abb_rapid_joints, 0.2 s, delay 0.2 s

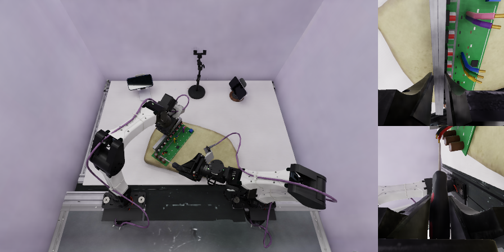R joints 69 68 17 32 4 94, 107 35 143, 42 86 -31, -17 -26 -95, 27. L joints -32 102 82 -53 2 3, 308 112 113, 25 -18 -95, -57 -82 0, 16. Camera -157 3 970, 51 0 -86, 0 -100 0
T_ROB_R: MoveAbsJ [69.0,67.6,17.4,32.1,4.3,94.0], vmax, fine, tool0;
T_ROB_R: g_MoveTo 27.3;
T_ROB_L: MoveAbsJ [-31.8,101.8,82.3,-53.0,1.8,3.2], vmax, fine, tool0;
T_ROB_L: g_MoveTo 16.2;

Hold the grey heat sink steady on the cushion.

T_ROB_R: MoveAbsJ [69.9,73.6,20.8,36.8,5.9,94.5], vmax, fine, tool0;
T_ROB_R: g_MoveTo 0.0;
T_ROB_L: MoveAbsJ [-32.3,104.1,80.7,-55.8,2.5,2.4], vmax, fine, tool0;
T_ROB_L: g_MoveTo 0.0;
